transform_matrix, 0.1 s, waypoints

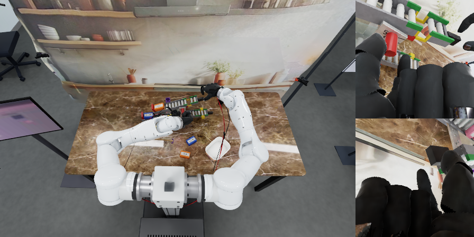R 619 -186 276, -10 67 -73, -99 -14 0, 31, tips 5 -122 208, 14 -164 193, -24 -127 100, -12 -128 91, 9 -120 81. L 526 -53 221, 88 23 -41, 12 -96 -26, 33, tips -27 123 204, -15 159 196, -28 125 101, -16 123 93, 2 118 87. Camera -164 -33 1264, 53 1 -85, 3 -100 0
right matrix: 0.101 -0.990 -0.096 0.619 -0.728 -0.139 0.672 -0.186 -0.678 0.002 -0.735 0.276; gripper: 0.031; thumb: 0.005 -0.122 0.208; index: 0.014 -0.164 0.193; middle: -0.024 -0.127 0.100; ring: -0.012 -0.128 0.091; little: 0.009 -0.120 0.081
left matrix: 0.452 0.124 0.883 0.526 -0.177 -0.958 0.226 -0.053 0.874 -0.258 -0.411 0.221; gripper: 0.033; thumb: -0.027 0.123 0.204; index: -0.015 0.159 0.196; middle: -0.028 0.125 0.101; ring: -0.016 0.123 0.093; little: 0.002 0.118 0.087

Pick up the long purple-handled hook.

right matrix: 0.102 -0.990 -0.094 0.622 -0.730 -0.139 0.669 -0.192 -0.676 0.001 -0.737 0.284; gripper: 0.034; thumb: 0.006 -0.122 0.208
left matrix: 0.470 0.105 0.876 0.512 -0.182 -0.960 0.213 -0.058 0.864 -0.259 -0.432 0.219; gripper: 0.036; thumb: -0.026 0.123 0.204; index: -0.015 0.158 0.195; little: 0.002 0.118 0.086
